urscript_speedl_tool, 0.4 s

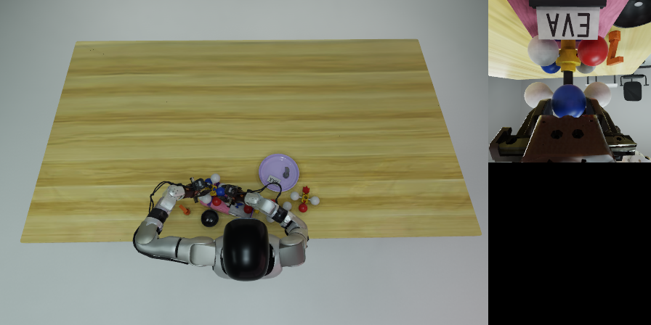R -114 1066 273, -86 41 32, -35 0 -94, 39. L -165 1051 288, 69 65 33, -41 -3 91, 22. Camera 1230, -2 93 36, 100 2 0

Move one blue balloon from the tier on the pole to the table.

speedl(in_tool([0.024, -0.033, -0.051, 0.13, 0.09, 0.14]), a=5) # right
rq_move(255) # right
speedl(in_tool([0.001, 0.001, -0.001, 0.00, 0.00, 0.00]), a=5) # left
rq_move(255) # left
